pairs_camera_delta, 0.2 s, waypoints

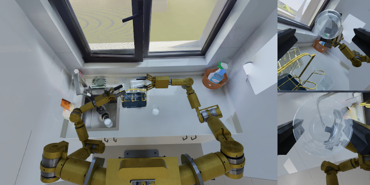R -11 -71 1027, -100 1 2, 2 71 71, 66. L -105 -33 1024, 88 -46 8, 30 43 -85, 89. Camera 1189, -2 -45 -89

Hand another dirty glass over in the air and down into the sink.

R: position x=+0 y=+0 z=-3 rotation rx=+0.2 ry=-0.1 rz=-0.1 grip=-41 | L: position x=+4 y=-2 z=-11 rotation rx=+0.2 ry=+3.2 rz=+0.1 grip=+1
